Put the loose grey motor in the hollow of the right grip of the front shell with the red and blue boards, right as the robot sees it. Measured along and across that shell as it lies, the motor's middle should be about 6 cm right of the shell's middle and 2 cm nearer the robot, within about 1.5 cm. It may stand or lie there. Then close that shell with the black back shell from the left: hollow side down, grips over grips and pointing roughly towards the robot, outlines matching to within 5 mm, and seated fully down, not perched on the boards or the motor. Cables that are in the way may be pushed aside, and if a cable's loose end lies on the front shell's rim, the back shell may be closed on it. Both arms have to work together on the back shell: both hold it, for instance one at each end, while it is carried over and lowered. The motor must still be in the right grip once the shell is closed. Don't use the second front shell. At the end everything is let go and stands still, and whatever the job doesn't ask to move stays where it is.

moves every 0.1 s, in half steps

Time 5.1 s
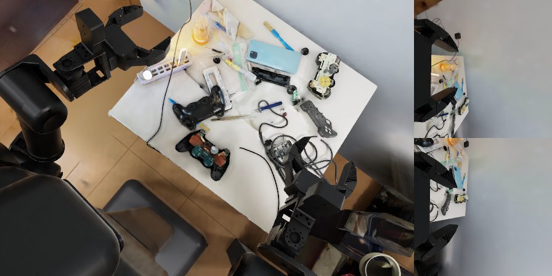C578 R567657280552526581584500446095e499688181 L474654351571523566568502427095e389689268

R492504500496498501460 L510500497504504507460
R483508498493498504460 L517500495509508516460
R475506499491498505460 L528500494515512523460
R471506500490496503472 L533500493516514529476
R465506501488496503487e534494501 L533504491517516531491
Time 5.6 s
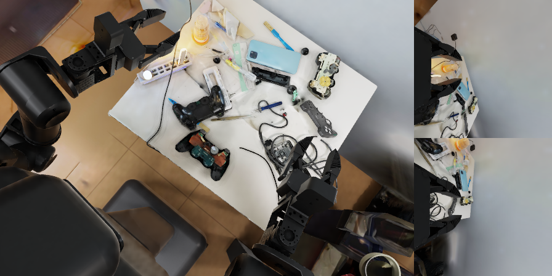C578 R561660280549534580586499448049e502687184 L479655349572530562559521422051e386684281

R465510501485496506495e567482481 L533500493518516528500e476458592
R473514491483498507500 L533508491516518529500e479452589
R468518488479496508500e596466480 L529508494517518531500
R463518485478496510500e589466490 L530510490517518531500
R460520484476496511500e588460482 L530510488516518529500
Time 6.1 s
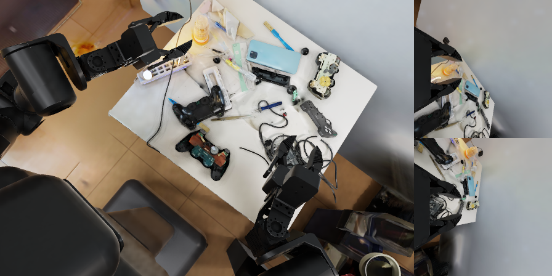C578 R553663280545545577587497451046e516683181 L487658347572541556536546419050e382672303

R459522487476496511500e590454471 L528512488516520529500
R460526490476496511500e585450468 L525514491516518529500
R464526498479494508500 L522516490514518529500
R463522500483494505500 L523516492514520529500
R465520501485496504500e553456487 L520512497516520529500
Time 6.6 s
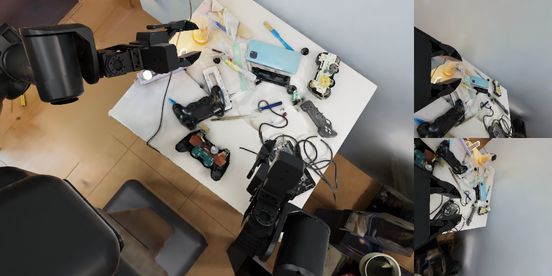C578 R543669279538561569589496455046e533672177 L493663343569553548507562422050e382653319

R465520501485496506500e555452489 L520516490514522529500
R465520499483494507500 L520518490514522527500
R463520500483494507500 L519518493514522527500
R467518501485496504500e556434501 L516522491512522528500
R466518499485494504500e554434506 L515520494512524528500
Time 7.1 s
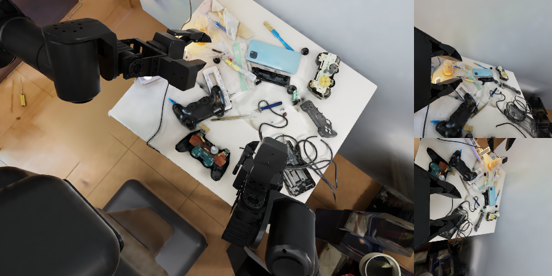C578 R533674278531573561591496459046e546659176 L498669339564566540474567431050e386634328

R465518499485494504500 L513522494509524526500e514418521
R465520501485496504500 L512522497509524526500
R465520501483496507500 L510524497507526527500
R469520500483494507500 L511524495507526525500
R471520502485496504500 L511526495504526524500
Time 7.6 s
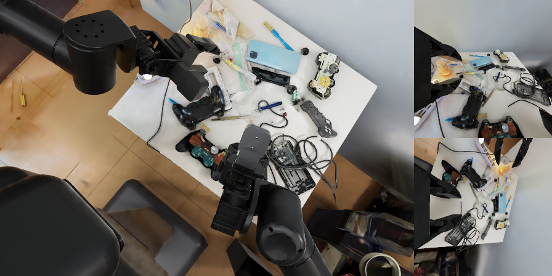C578 R524679278523583551593496464046e554648183 L502676336555578529443561444050e390618332

R469520502485496504500e520460534 L510526493501528525500
R469520500485496504500 L507526496499528525500
R471522502485496506500 L508526498498528523500
R470524504485496506500 L508528498493526521500
R471522506485496506500e507476540 L508528498491526519500
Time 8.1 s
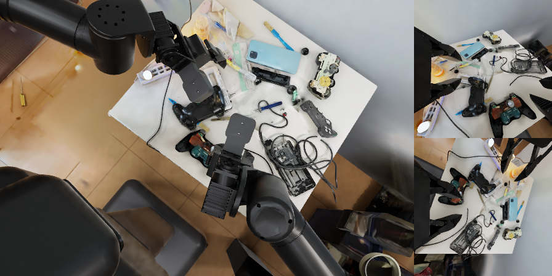C578 R515685279516590539595497468046e557641192 L504684333543590512419544461050e395611332

R470522504485496506500e505476542 L506526500489526520500
R472524506485496504500 L506526498486526518500
R472526506485496504500 L506526500482524517500
R473526507485496506500 L504530499480524516500
R475526509485496506500e499474540 L502532501477522515500
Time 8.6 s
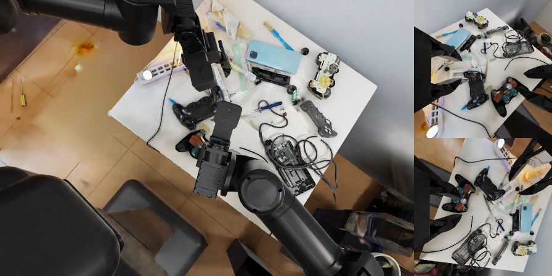C578 R507691280509596527596499472046e556639202 L505691330528595488405524478050e403613332

R479524508487496506500e502466539 L501528502478518512500
R491516507490498503500 L503518503486510508500
R493514506492500502500 L502514501487508506500
R493514506494498502500 L504514499485508506500
R493512504494498502500e502464522 L502516501485506506500
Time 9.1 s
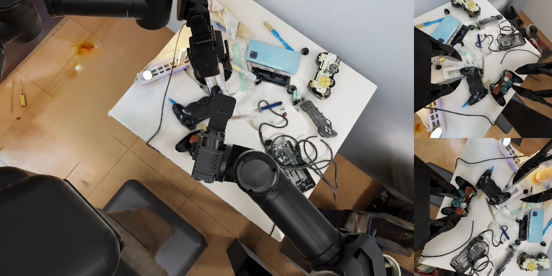C578 R504696281505598519597500474046e556635208 L505695330518594471402514486050e412618331

R493510504494500502500e506452521 L502512499488506503500
R502508506 L501508502490506503500
R497512505498498501500 L502508499490504503500
R496512507e500476515 L502508499490504503500
R499508504e501474512 L502506499495502504500
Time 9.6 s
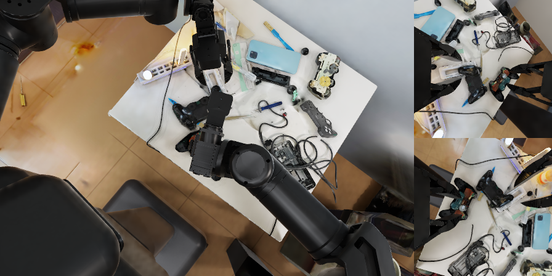C578 R502699282504598517597500475046e556628212 L504697330514592462401510490050e417622329

R504500501 L502502501
hold
hold
hold
R505514503498504501500 L502516491503504497500
R509526504 L504530484507506496500
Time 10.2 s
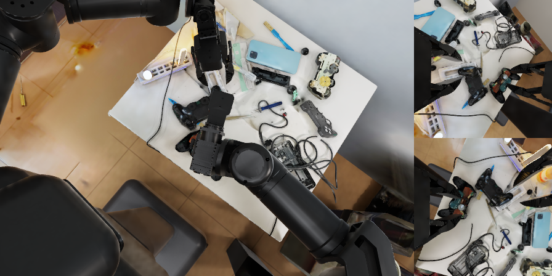C578 R503700283505598517597500474046e556627213 L506699329514592464401512491050e418622329

R508524500 L498526484506504498500
R503520497500504500500e501486504 L496522493504502501500
R504520499e502482506 L498522499504504499500
R506516498 L499524496504504499500
R502514499 L499520496
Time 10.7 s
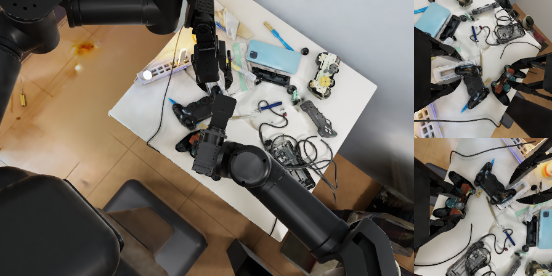C578 R504705283505598517596500472046e556626213 L505704328514593467401513494050e418624329

R502512501 L501516496502502499500
R500512500 L501516496
R500514500e500490506 L499516496
R500516500e498490509 L500516500
R504508501 L500512500
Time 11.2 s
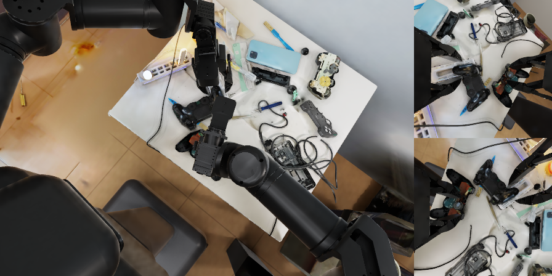C578 R504708283505598517596500472046e556625214 L505708327514593467401514495050e419625329

R502502501500502500464 L500508500501500502475
R501500502500502500464 L498504501500500500475
R500500500500500500473 L498502501500500500481
R500500500500500500490 L498502501500500500488
R500500500500500500491 L500502500502500499488
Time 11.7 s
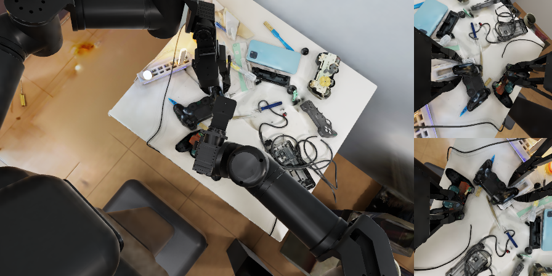C578 R504708283505598517596500472019e556625214 L506708327514593468401514495038e419625328

R500500500500500500491 L498502501500500500488
R500500500500500500492
hold
hold
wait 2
R501484496
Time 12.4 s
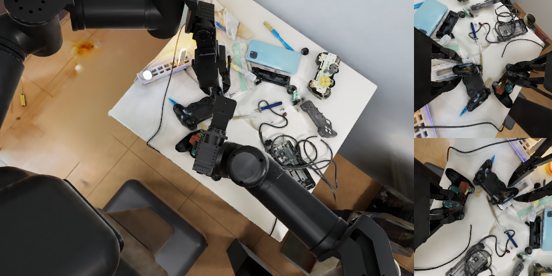C578 R504708282505599516596500471019e556625214 L506708327515593467401514495038e419626328

R502468491498500501490
R508466475490500503490
R512476459485500504490
R510488475490500503490
R509502479492500502490e503478497
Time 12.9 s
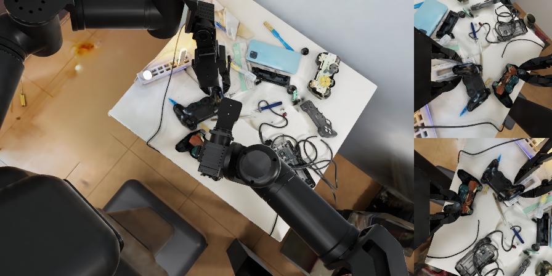C578 R506703276502600508596500472019e558621211 L506708327515593467401514495038e419626328

R508510471490500503490e503480495
R513510472490500501490
R506506484
R504510493
R504514493498500501490
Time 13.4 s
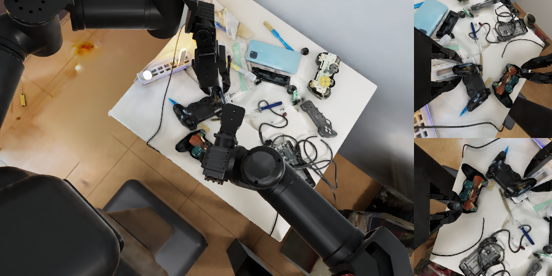C578 R507705271501600502596500472019e558619210 L505708327515593467401514495038e419626328

R502516491496500501490e499494504
R502516493496502501490e498492507
R503508497
R502510499
R500512500
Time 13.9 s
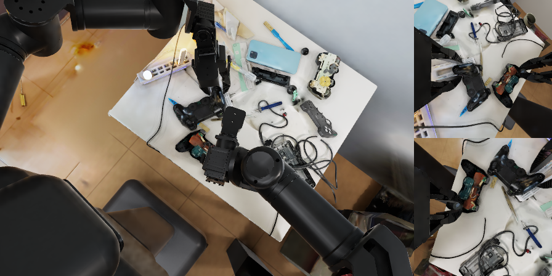C578 R507708270500600500596500471019e558619211 L505708327515593467401514495038e419626328

R499510498
R499506498
hold
hold
hold
R500502500500500500514
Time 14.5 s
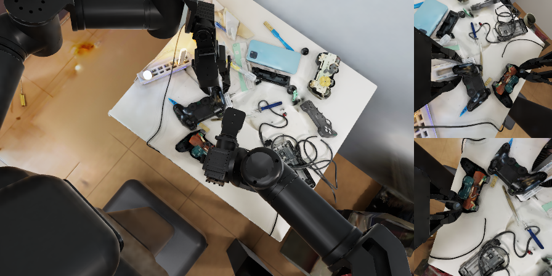C578 R507709270500600500596500471019e558619211 L505708327515593467401514495038e419626328

R500500500500500500508
R500500500500500500505
hold
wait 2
R498480501
R497460503
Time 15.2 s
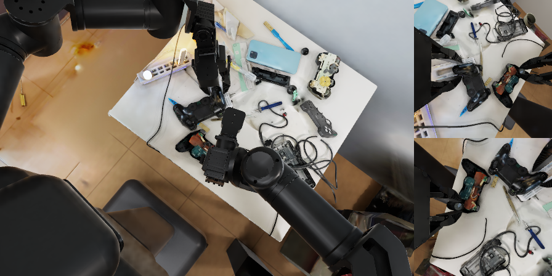C578 R507707269500600500596500471026e558619211 L505708327515593467401514495038e419626328

R488452518506484498524
R480456526512470499524
R471466537515466500518
R468476542515466500507
R467486545514466498500
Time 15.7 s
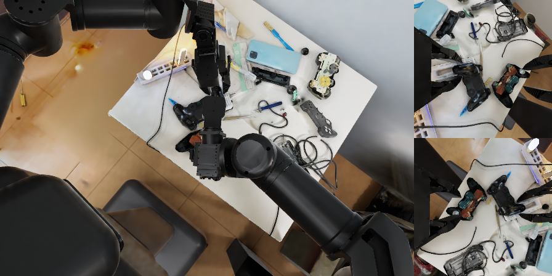C578 R500699277499600510600501497049e556614217 L505708327514593467401514495038e419626328

R467488546514468498500
R465492545515468500500
R467494545515468500500
R464498543514466498500
R465498545514466498500
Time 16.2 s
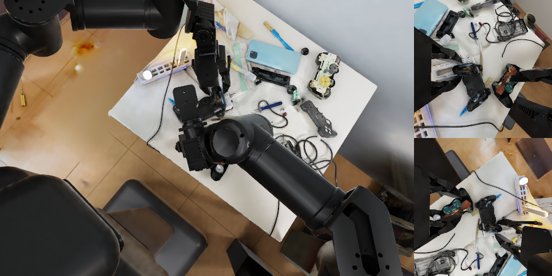C578 R491698289495597522596498528050e551615226 L505708327514593467401514495038e419626328

R464500543513468501500
R467502545513468501500
R467504545515468500500e480526524
R467504546515468500500e481528522
R469508544513468501500
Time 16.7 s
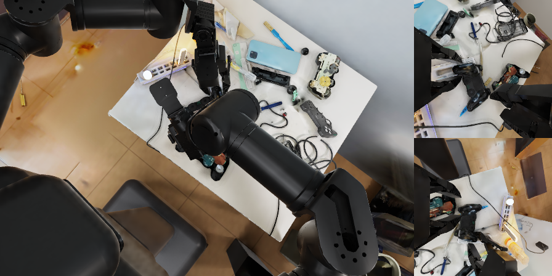C578 R483699301487594532583493556050e546619233 L505708327514593467401514495038e419626328

R471508545513468501500
R484504525506482500500
R489506520502492499500
R489510528502492499500
R489512526502492499500
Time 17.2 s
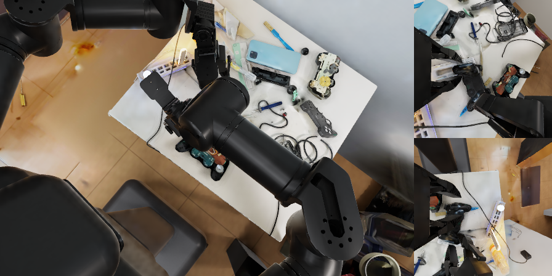C578 R478701309482592534573489567050e542621237 L505708327514593467401514495038e419626328

R492510523502496499500
R496506514
R496506509
R499508511e495514504
R497508513e493514504
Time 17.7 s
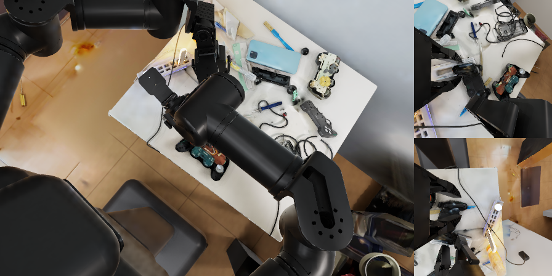C578 R477703313482592535573489568050e540622239 L505708327514593467401514495038e419626328

R497506513
R497506513
R499506511
R499504504
hold
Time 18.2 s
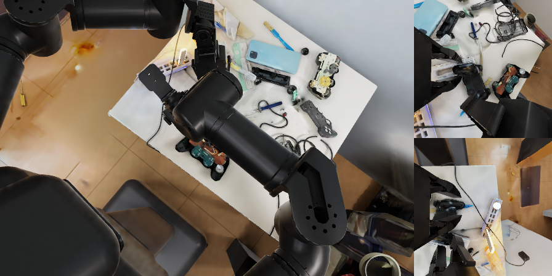C578 R477704315482592535573489568050e538623241 L505708327514593467401514495038e419626328

hold
hold
R499514502
R497526503
R498524499
R498518501
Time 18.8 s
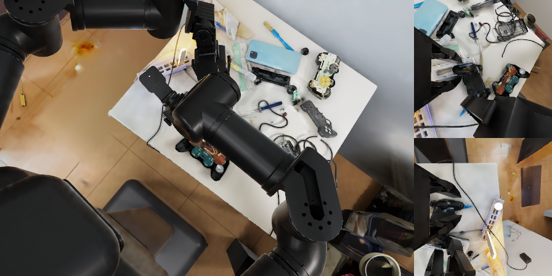C578 R476708316482592535573489568050e537625241 L505708327514593467401514495038e419626328

R499516502
R500516500
R500516500498498501500
R500510500
R500510500e498516499
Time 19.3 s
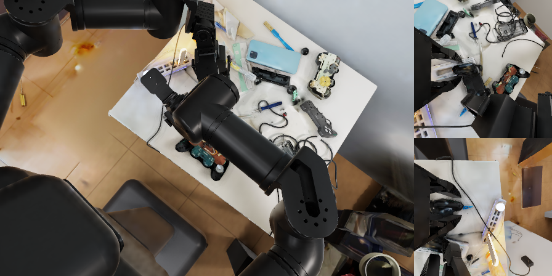C578 R476712316481592534572489569050e537627241 L505708327514593467401514495038e419626328

R500512500e499520496
R499512496
R503508495499500498475
R505506496499500498475
R503506495498500499481
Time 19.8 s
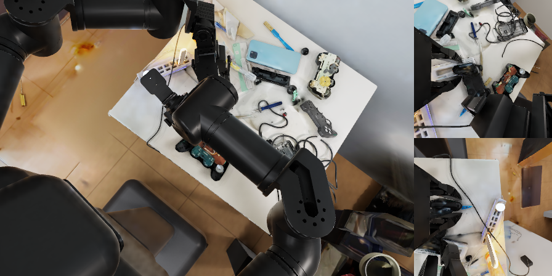C578 R476713317481592535572489568037e536629241 L505708327514593467401514495038e419626328

R503506495498500501489
R503504495498500501489
R503504495499500498489
R503504495
R503504495
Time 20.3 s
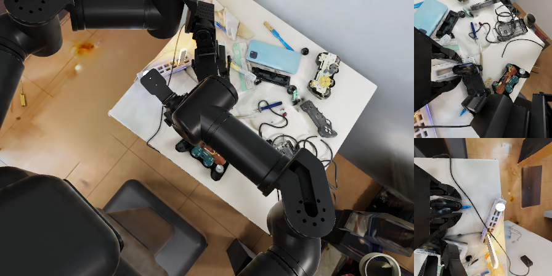C578 R476713317481592535572489568037e536629241 L505708327514593467401514495038e419625329

R503504497
R503504497
R503504495
R503504495
R503504497
R503504497
R501492498 L500490500
R502480499 L500480500
R502464499500498500490 L500464500500498500490
R502454499502496499490 L499452502500496500490
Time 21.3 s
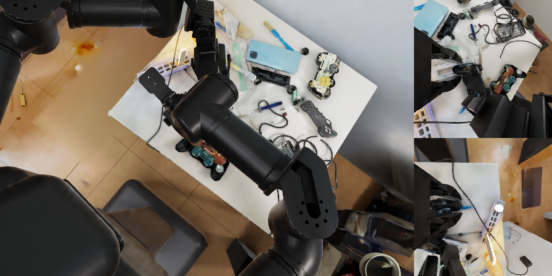C578 R475709316481592534571490570037e537627241 L505704327514593467401513494037e417624329

R504454491502490499490 L498454501500490500490
R504458484502484501490 L496458499500482500490
R505468474502476501490 L493468496502476499490
R505474467502470499490 L488474493502472499490
R506482461500466500490 L486482487499470498490
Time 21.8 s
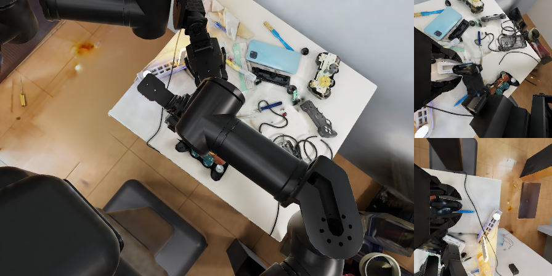C578 R476702309473592529555490583037e543619237 L503697326520594471405512473037e408618331

R507488459500466500490e529476469 L484486488498468499490
R509494456499466498490e525480470 L483492484498468499490
R509496458499466498490 L483494484499466498490
R511496457497464497490 L483496482497466497490e459510501
R513496459497466497490 L483496482496468495490e460516499
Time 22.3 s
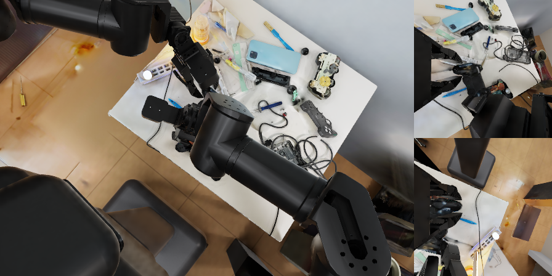C578 R479701298467593517526491596037e549612230 L498697323530593477418513444037e397618332

R513498459497466497490 L481498478496468495490
R515498458496466495490 L481498478497466497490
R518496460495466495490 L481498478495466495490
R518496462495466497490 L481500476495468495490
R519496466495466497490 L483500476495468495490
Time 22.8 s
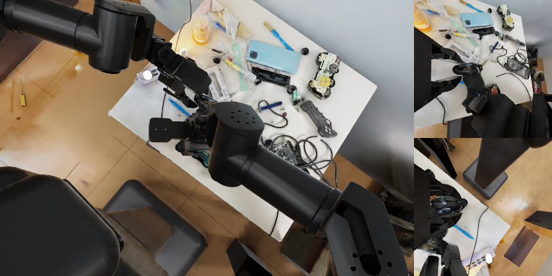C578 R483701287467594502493495600037e551606225 L493697317539591484441512420037e390622331

R519496466495466497490 L483500476495466497490
R521494469493466498490e508500485 L483498476493466498490
R521492469494466500490e509506487 L485498475493466498490
R519494472495468504490 L487500475494466500490e500544492
R522494473495468504490 L486500473494468502490e506542492
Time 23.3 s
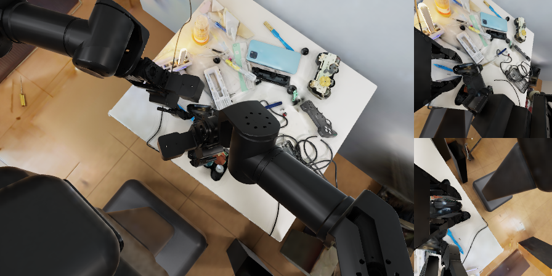C578 R488700278469594486462501592037e553606223 L488698310543590492470507405037e388630330

R524494475495466504490 L488498472495468504490
R525494477495466504490 L490498472495466504490
R525494477495468505490 L490498470495466505490
R525494478496468507490 L490498470495466505490
R528496480496466507490 L493498469495466505490
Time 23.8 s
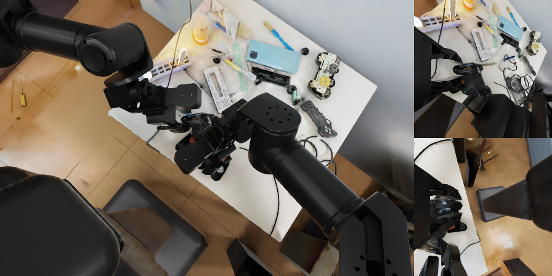C578 R495698271472592472435503576037e553608222 L485698301540592501501501400037e390636329

R526498480496466507490 L491498467498466507490
R524498483496466507490e496528507 L490498465498466507490
R524498483498466507490e494530510 L492498465498466507490
R523502485498468507490 L493500467500468506490
R522502488497468505490 L493502467499470504490
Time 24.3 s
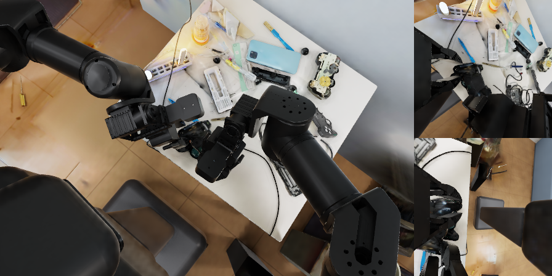C578 R501698266476589461415500552037e552614225 L482698292532594510532500405037e393639328

R511502495499482502490 L497502480499482502490e510486506
R509504495501484502490 L498504484501486502490e510480507
R512504497501482502490 L496504487502482501490
R509504495501484502490 L496506485500486500490
R505506496501488502490 L497508488500490500490e509488504
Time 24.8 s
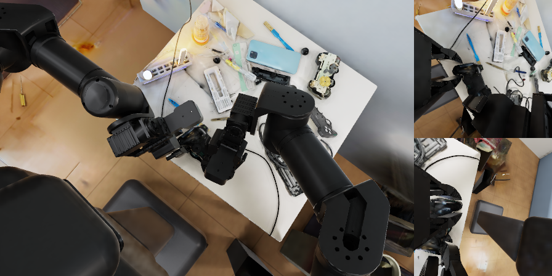C578 R504700265481588457408499539037e549617228 L482699287530594514545499411037e395640328

R506508498500490500490 L498508492500490500490e512480507
R504508499500492500490 L498508494501492502490
R504504499500494500490 L499506496
R504506499 L499506498502496499490
R504510501500494500490 L499510498e512478507
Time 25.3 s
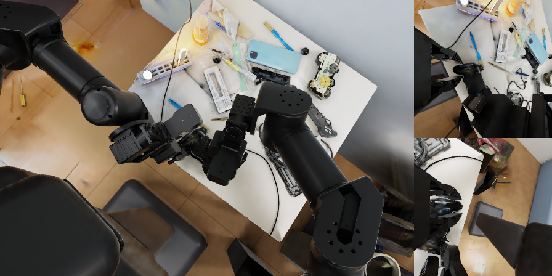C578 R505702264484588456406500534037e548618230 L482702286529595515550499413037e397638328

R502508499 L499508496500496500490e513468511
hold
hold
hold
hold
R498506501 L498504501
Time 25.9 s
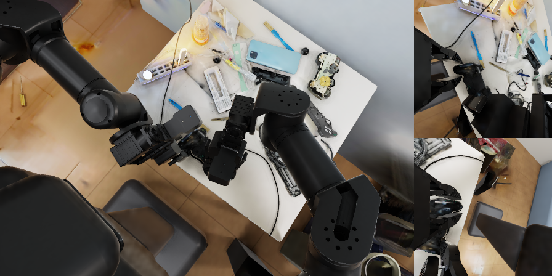C578 R505703264484588456406499533037e548619230 L481702285529595516551499414036e398634330

R498514501 L496510501
R498512499 L498510499
R500512500 L498510499e510480506
R502514501 L500512500500498500490e514476506
R501512502 L499510502
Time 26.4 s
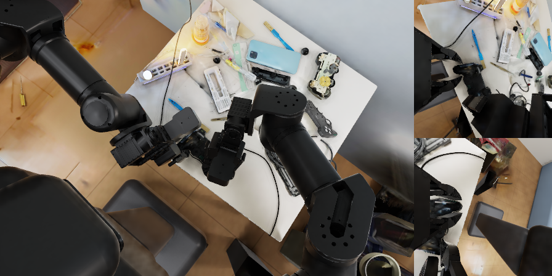C578 R505706264484588456405499532037e547621231 L481705285528595516551499414036e399632330

R500512500 L500510500
R502510499 L500508500
R502508499 L500508500e511484503
R502506501 L502506501e511482503
L501502502
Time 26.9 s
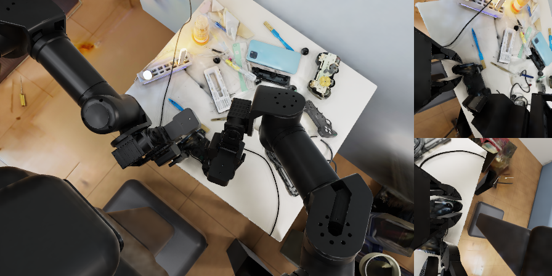C578 R505708264484588456405499532037e547622231 L481707285528594516552499414036e400630331

hold
hold
hold
R500502500500500500514 L500500500500500500514
R500502500500500500514 L500500500500500500514
R500500500501500502511 L500500500500500500511
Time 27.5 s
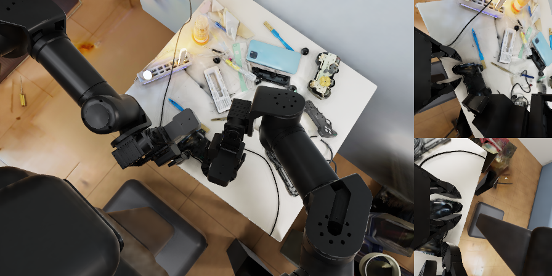C578 R505708264484588456405499532047e547623231 L481707285528595516552500414046e401630331

R498498501501500502505 L500500500500500500505
hold
hold
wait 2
R500480500 L500482500
R502462499 L500466500
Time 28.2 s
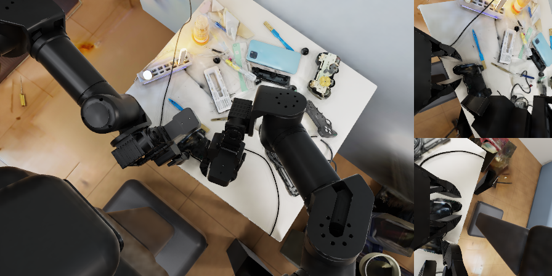C578 R505706264483588456405498533049e548621230 L480705285527595516552500414049e400629331

R513442496 L501448502
R523432492 L495440505
R532440489 L493440510e488444508
R537450485 L489446511e485442506
R535466484 L487460514
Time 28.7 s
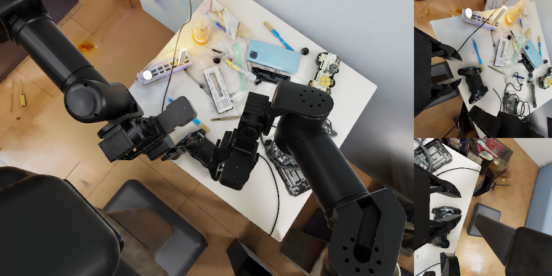C578 R511691261483588456405498533049e551612226 L478692287528595516552500414049e398619332

R532478487e507466488 L487472512
R516490491e501476496 L491486507
R510496497 L498494501e498486501
Le502488501
hold
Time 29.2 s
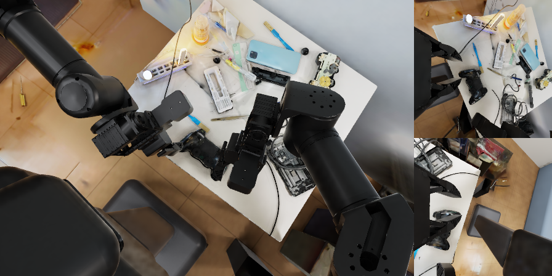C578 R514689260483588456405498532049e552609224 L477689289528595517552500415049e395615332

hold
L499500496
hold
hold
hold
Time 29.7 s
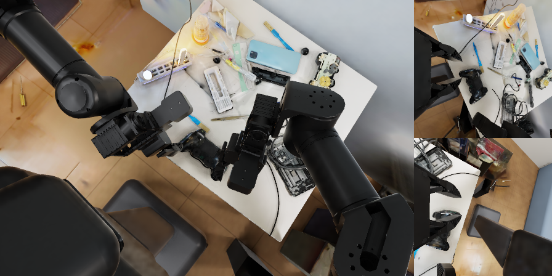C578 R514689260484588456405499532049e552609224 L477689289528595517552500414049e395615332

hold
hold
hold
hold
hold
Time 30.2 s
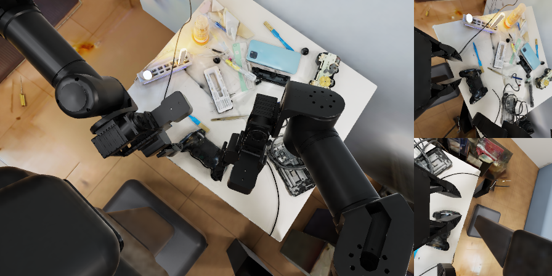C578 R514689260484588456405499532049e552609224 L477689289528595516552500414049e395615332

hold
hold
hold
hold
hold
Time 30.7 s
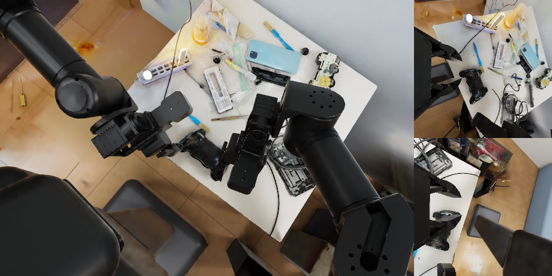C578 R514689260484588456405499532049e552609224 L477689289528595516552500414049e395615332

done
